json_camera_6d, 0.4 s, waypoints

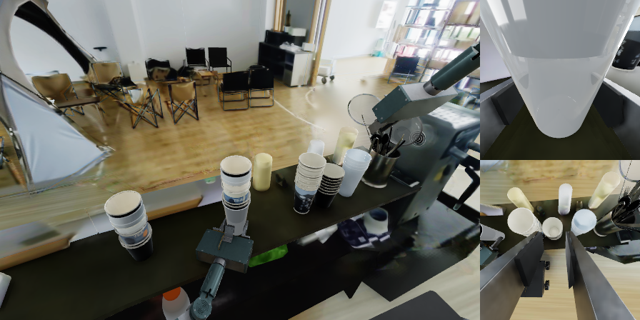R 383 -90 631, -18 40 90, 94 -19 27, 24. L -13 213 774, 28 -49 83, 96 17 -22, 62. Base. Head -20 35. Camera 654, 1 -82 -57
{"right": {"position": [0.383, -0.090, 0.631], "rotation": [-0.276, -0.896, 0.347, 0.944, -0.185, 0.274], "gripper": 0.024}, "left": {"position": [-0.013, 0.213, 0.774], "rotation": [0.030, -0.857, -0.514, 0.960, 0.168, -0.224], "gripper": 0.062}, "base": [0.000, 0.000, 0.000], "head": [-0.350, 0.615]}

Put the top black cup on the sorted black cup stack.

{"right": {"position": [0.330, -0.084, 0.647], "rotation": [-0.264, -0.894, 0.363, 0.928, -0.132, 0.348], "gripper": 0.022}, "left": {"position": [-0.012, 0.213, 0.774], "rotation": [0.030, -0.857, -0.514, 0.960, 0.168, -0.224], "gripper": 0.059}, "base": [0.000, 0.000, -0.002], "head": [-0.349, 0.614]}
